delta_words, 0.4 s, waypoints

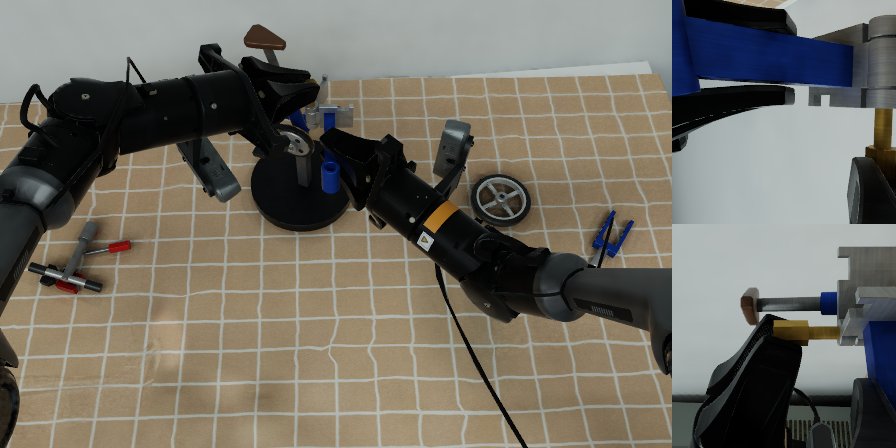R -1 577 412, -73 0 69, 0 100 1, 20. L -36 527 449, 78 36 50, -54 0 84, 13. Camera 776, 0 88 48, 100 0 0

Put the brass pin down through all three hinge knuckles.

R tipaway 0 close 1 L down 19 away 1 tipnear 1 close 13
